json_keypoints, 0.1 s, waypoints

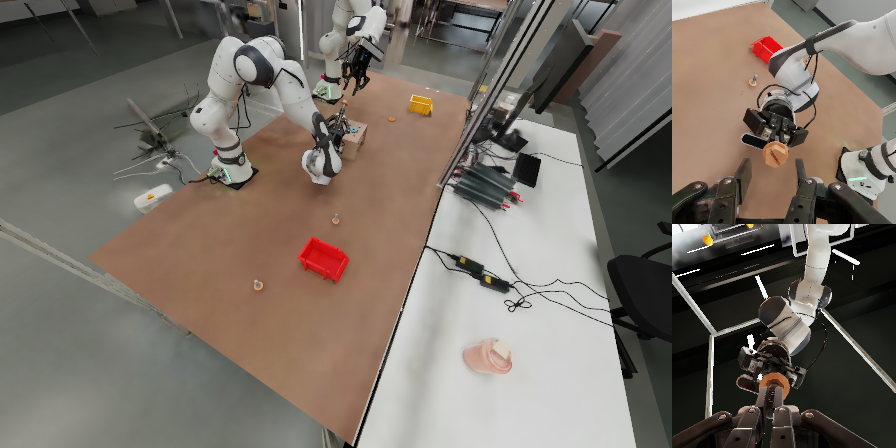R 415 -181 327, -12 79 61, -95 -27 17, 9. L 413 -112 395, 2 -77 -64, -75 -43 49, 44. Camera 853 -1147 882, -23 55 -80, 88 46 6
{"right": {"points": [428.6, -274.9, 254.0, 428.5, -176.6, 324.4, 400.6, -184.7, 329.5]}, "left": {"points": [410.2, -19.5, 472.4, 389.0, -125.5, 411.2, 437.3, -97.7, 379.7]}}

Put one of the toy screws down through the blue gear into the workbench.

{"right": {"points": [418.8, -269.0, 262.8, 423.5, -173.9, 336.6, 404.7, -178.8, 341.3]}, "left": {"points": [410.2, -19.7, 472.9, 389.2, -125.4, 411.3, 437.2, -97.7, 380.2]}}
